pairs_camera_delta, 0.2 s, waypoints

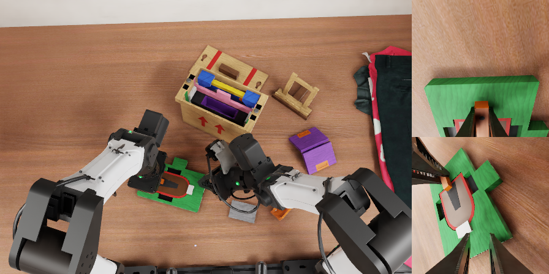R -4 111 879, -73 14 66, 58 -37 72, 18. L -136 106 891, 0 36 93, 27 -90 34, 11. Camera 896, 0 -36 -93

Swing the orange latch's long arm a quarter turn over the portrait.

R: position x=-11 y=-39 z=-47 rotation rx=-0.8 ry=-7.1 rz=+0.6 grip=+13 | L: position x=-2 y=+1 z=+1 rotation rx=-0.5 ry=+0.2 rz=+1.5 grip=-11
